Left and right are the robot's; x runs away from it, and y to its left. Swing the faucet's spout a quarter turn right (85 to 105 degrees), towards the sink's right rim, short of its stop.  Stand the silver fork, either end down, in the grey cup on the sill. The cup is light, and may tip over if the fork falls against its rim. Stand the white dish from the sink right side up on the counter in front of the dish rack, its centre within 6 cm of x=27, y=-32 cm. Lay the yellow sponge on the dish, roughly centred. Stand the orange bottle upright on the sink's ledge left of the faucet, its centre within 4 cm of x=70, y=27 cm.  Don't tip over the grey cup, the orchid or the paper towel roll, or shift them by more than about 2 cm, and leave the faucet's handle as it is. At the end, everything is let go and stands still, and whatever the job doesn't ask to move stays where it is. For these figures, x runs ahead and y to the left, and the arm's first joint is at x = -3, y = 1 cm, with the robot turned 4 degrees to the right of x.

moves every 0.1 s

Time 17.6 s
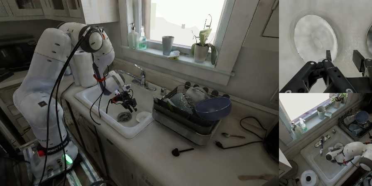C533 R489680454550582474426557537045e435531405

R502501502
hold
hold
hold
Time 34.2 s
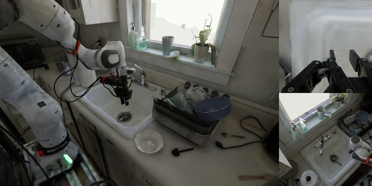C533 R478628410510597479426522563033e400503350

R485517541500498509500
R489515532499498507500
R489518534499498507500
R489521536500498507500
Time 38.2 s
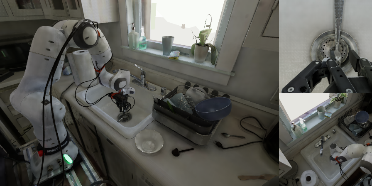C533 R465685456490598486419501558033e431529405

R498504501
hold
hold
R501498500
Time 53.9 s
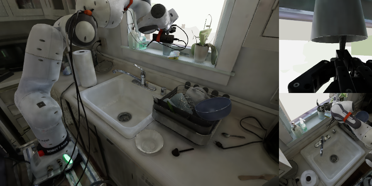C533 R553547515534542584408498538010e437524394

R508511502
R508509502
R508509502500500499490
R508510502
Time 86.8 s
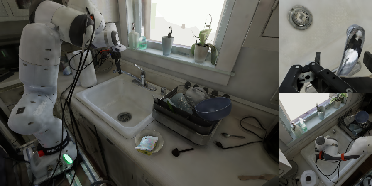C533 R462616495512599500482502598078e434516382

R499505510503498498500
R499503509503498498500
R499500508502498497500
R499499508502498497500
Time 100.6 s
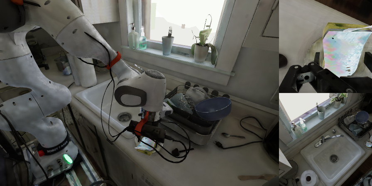C533 R508640348496600496406497535080e416504357

R499511500
R499508500
R500505500
R500503500
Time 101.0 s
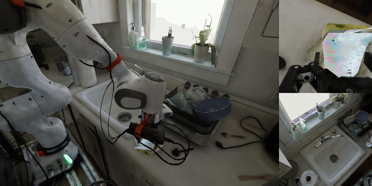C533 R508642348495600497407497536080e417505356

hold
hold
hold
R500501500500501500460
R500501500500500500460
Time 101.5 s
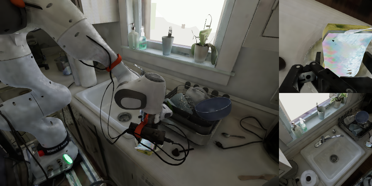C533 R508642348495600497407497536072e418505356

R500501500500500500460
R500500500500500500460
R499500500500500500460
R499500500500500500460
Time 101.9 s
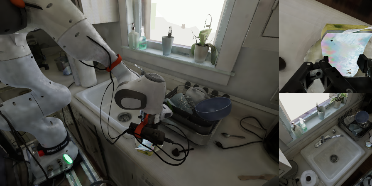C533 R508642348495600497407497536054e418505356

R499500500500500500460
R499500500500500500460
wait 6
R501493503506500498490
R502487505512500495490
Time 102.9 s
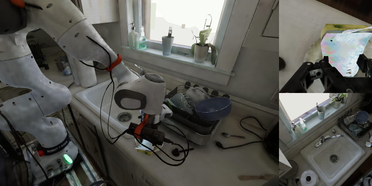C533 R508643348496600498407497537053e418505356

R503484507517499492490
R503481505519498490490
R503482505519497489490
R503483508519497489490
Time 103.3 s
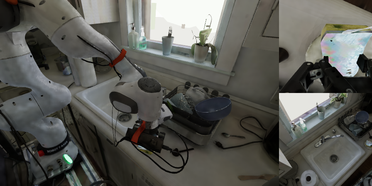C533 R510639350505598519407497538053e414504357

R503484511519496489490
R503485514520496489490
R501487513515496492490
R500489511510496495490
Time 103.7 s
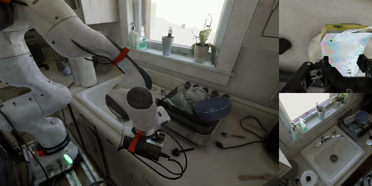C533 R511637351514593534407500537053e413504357

R499491510506496498490
R499491510504496498490
R499491510504496499490
R499491509504497499490
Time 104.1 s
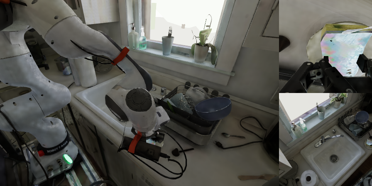C533 R511636352514592536407500536053e413504357

R500492506503498499490
R501494504
R502496502
R501499501
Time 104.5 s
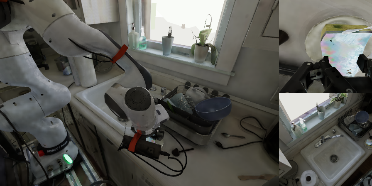C533 R510634354514591538406500534053e411504358

hold
hold
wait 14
R500503499
R500506499
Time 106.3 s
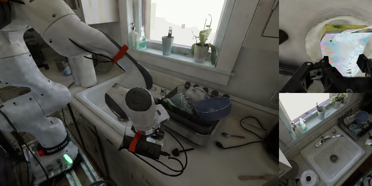C533 R511635354514591539406500534053e412504357

R500506499
R500508499
R501509499
R501508499
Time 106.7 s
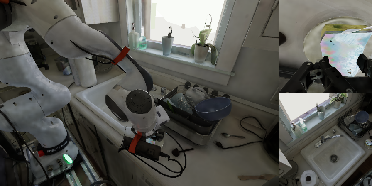C533 R510636354513591539406498535053e413504356

R501510499
R500511500
R500509500
R500507500
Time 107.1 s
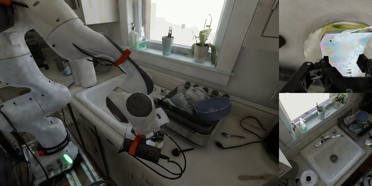C533 R510638354513591540406498535053e415504355

R500505500
R500503500
R500502500
R500502500
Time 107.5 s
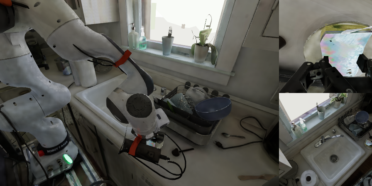C533 R511639354513591540406499535053e415504355

R499502501
R498502501
R498502501
R498501500
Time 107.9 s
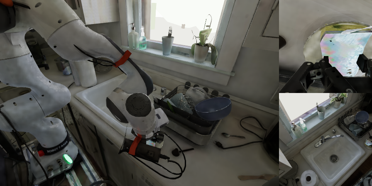C533 R511639354514591539406500534053e415504355

hold
hold
hold
hold
R500499500500500500523
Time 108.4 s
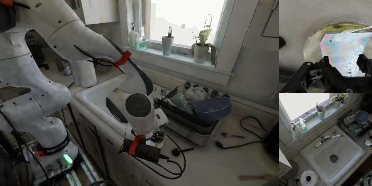C533 R510640354514591539406500534053e415504355

R500499500500500500523
R500499500500500500523
R500499500500500500515
R500499500500500500505
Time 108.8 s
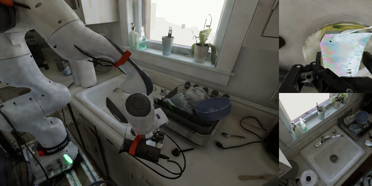C533 R510640354514591539406500534076e415504355

hold
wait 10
R497477496
R496454491
R489440507500499500500
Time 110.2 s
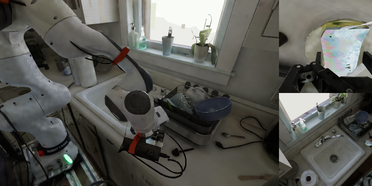C533 R510636354514591539406500534076e413504357

R483435523500498500500
R478447536499498502500
R476461543499498502500
R475473543
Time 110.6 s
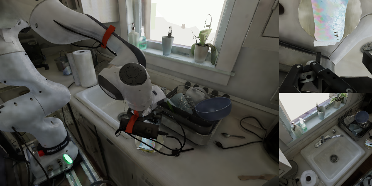C533 R508619362514590541405501530076e398504368

R480486531500501503500
R481488530501501503500e472505512
R482487532501501503500e473506509
R481485537502500503500
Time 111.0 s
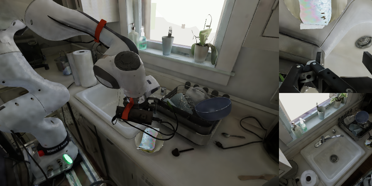C533 R502613374513590542404501528076e388505373

R484487530501500503500
R483486530501500503500
R482486532501500503500
R481485537502500503500
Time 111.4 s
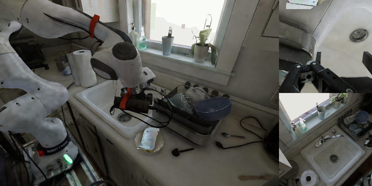C533 R499608384511589544403500525076e381507374

R484489530
R484490531501500502500
R482491533501500503500
R481490538501499503500
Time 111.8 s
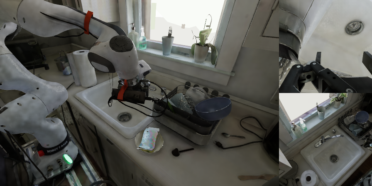C533 R495604395510588546402499522076e374509375

R484493530500500503500
R484493532500499503500
R483493534501499503500e486505498
R482492539501498503500e487504495
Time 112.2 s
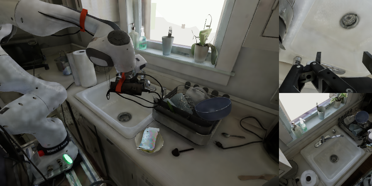C533 R490601406508587548402499518076e369511375

R485494531501499503500
R485494532501499503500
R485494534502499503500
R483494540502498504500
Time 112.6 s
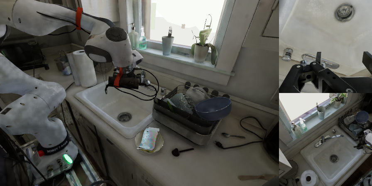C533 R485599416506586551401498514076e366512373

R487495532501498504500
R487494534501498504500
R487494537501498504500
R484493543502497504500
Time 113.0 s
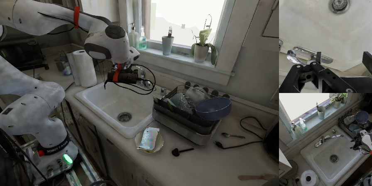C533 R482598425503585553401498510076e364512372

R487495535501498504500
R487495536501497504500e506496496
R487495538502497504500e509495495
R486494543503496504500
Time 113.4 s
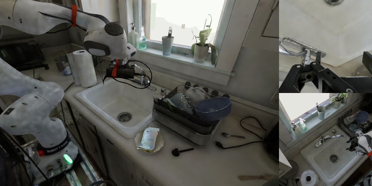C533 R476595436500584555400497505076e363513371

R491497536502498503500
R492498537501498503500
R492498540501498503500
R490497546502497503500
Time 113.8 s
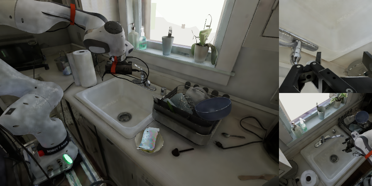C533 R470593448496582558400496498076e364512370

R494498538502498503500
R493499539502498503500
R493499541502498503500
R490499547503497503500e528488499
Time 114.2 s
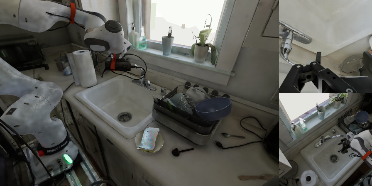C533 R466592458492580560400496493076e366511369

R493500539502498503500e527489499
R491501541502497504500
R490501543503496504500
R488501548503496504500
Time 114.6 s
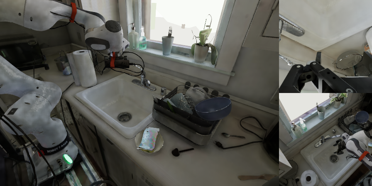C533 R461592469488578561401495487076e370509369

R491501540503497503500
R490502541503496503500
R489502543504496503500
R486502548504495503500
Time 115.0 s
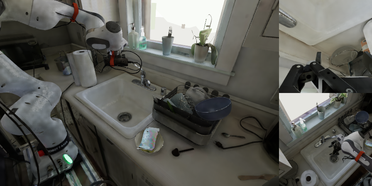C533 R456592479484576563402495482076e375508369

R490502540504496503500
R488502541504495503500
R488502543505494503500
R484503548506493503500
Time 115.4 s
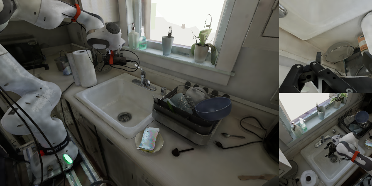C533 R450593490480574564403494477076e382506371

R489502541505494502500
R488502542506493503500
R487502543506493503500
R485503547507492502500
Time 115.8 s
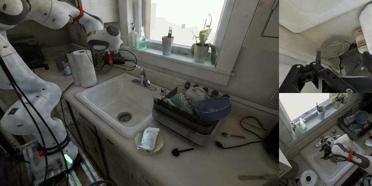C533 R444595500475572565405494470076e391505372

R489502539506493502500
R489502540506492502500
R488502542506492503500
R484503548507491503500
